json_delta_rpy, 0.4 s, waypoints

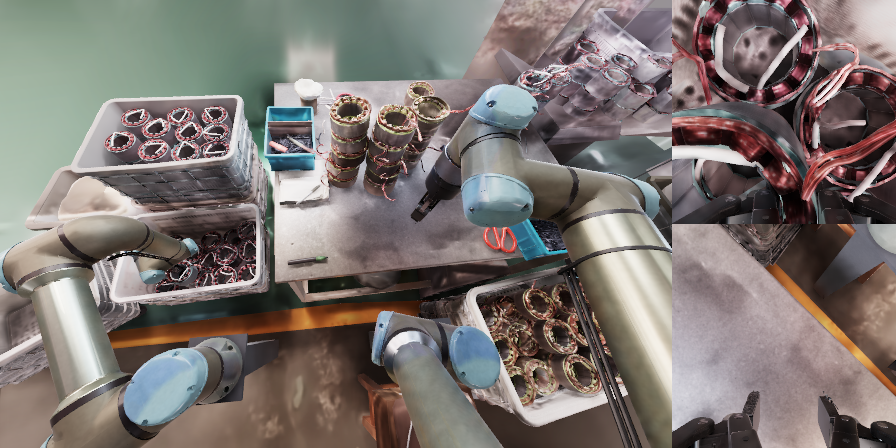R 341 -266 984, 0 -1 -100, -71 70 -1, 48. L 431 754 279, 0 0 -100, 73 68 0, 23. Camera 73 7 1496, 42 -8 -90, -7 -100 5

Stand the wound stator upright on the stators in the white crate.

{"right": {"position": {"x": -0.2, "y": -0.2, "z": -0.2}, "rotation": {"roll": 0.0, "pitch": 0.4, "yaw": 0.0}, "grip": 0.55}, "left": {"position": {"x": 0.2, "y": 0.2, "z": -4.4}, "rotation": {"roll": 0.1, "pitch": 0.0, "yaw": 0.3}, "grip": 0.00}}
